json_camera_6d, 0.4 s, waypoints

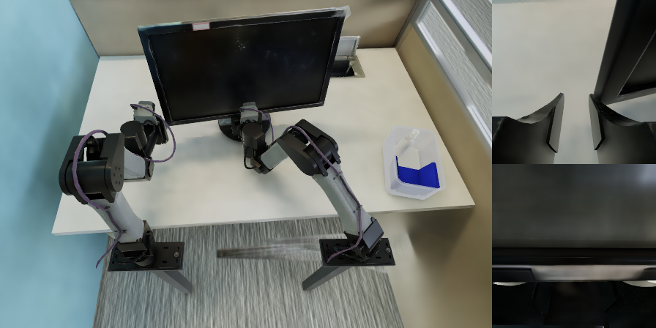R -5 -176 1073, -15 -83 53, 99 -15 5, 56. L -298 -136 974, 7 -74 67, 100 5 -5, 34. Camera 870, 2 -51 -86
{"right": {"position": [-0.005, -0.176, 1.073], "rotation": [-0.038, -0.536, -0.844, 0.988, -0.146, 0.048], "gripper": 0.056}, "left": {"position": [-0.298, -0.136, 0.974], "rotation": [-0.007, -0.668, -0.744, 0.997, 0.048, -0.052], "gripper": 0.034}}

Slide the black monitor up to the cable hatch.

{"right": {"position": [-0.003, -0.181, 1.078], "rotation": [-0.007, -0.520, -0.854, 0.988, -0.137, 0.076], "gripper": 0.012}, "left": {"position": [-0.305, -0.159, 0.953], "rotation": [0.013, -0.588, -0.809, 1.000, 0.018, 0.002], "gripper": 0.035}}
